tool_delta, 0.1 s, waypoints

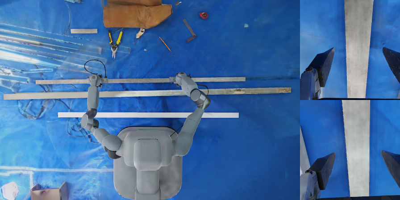R 259 2374 70, 0 100 0, -1 0 100, 69. L -419 2373 60, 0 100 1, 2 0 -100, 69. Camera 2408, 1 100 -5, 100 -1 0

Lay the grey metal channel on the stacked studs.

R499500512500500499501 L501500512500500500501
